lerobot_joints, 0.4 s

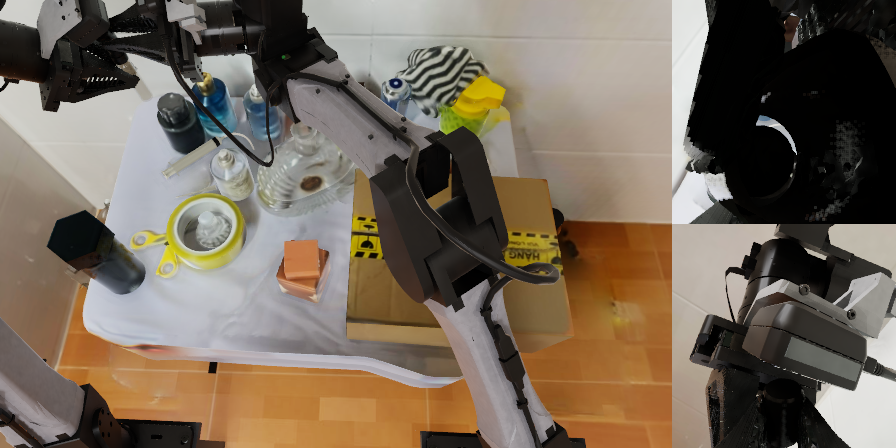R joints 34 139 121 30 -67 -19, 414 223 301, -20 98 7, 85 14 50, 17. L joints 16 112 110 -76 50 80, 420 236 234, 32 -70 -63, -93 -37 -7, 17. Camera 15 -42 678, 43 3 -90, 4 -100 -1
{"right_j1.pos": 34.4, "right_j2.pos": 139.1, "right_j3.pos": 121.1, "right_j4.pos": 30.0, "right_j5.pos": -67.4, "right_j6.pos": -19.1, "right_grip.pos": 18, "left_j1.pos": 15.8, "left_j2.pos": 111.7, "left_j3.pos": 109.7, "left_j4.pos": -76.3, "left_j5.pos": 49.9, "left_j6.pos": 80.2, "left_grip.pos": 18}

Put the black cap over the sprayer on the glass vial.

{"right_j1.pos": 34.3, "right_j2.pos": 139.0, "right_j3.pos": 121.1, "right_j4.pos": 27.9, "right_j5.pos": -66.6, "right_j6.pos": -7.9, "right_grip.pos": 12, "left_j1.pos": 15.8, "left_j2.pos": 111.7, "left_j3.pos": 109.7, "left_j4.pos": -76.3, "left_j5.pos": 49.8, "left_j6.pos": 80.2, "left_grip.pos": 3}
